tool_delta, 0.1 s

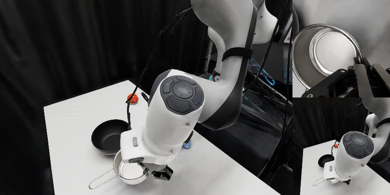R -8 447 239, -17 97 16, 82 23 -52, 6. Camera 533, -2 56 83, 100 3 0

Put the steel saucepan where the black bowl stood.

R489502521503496501494
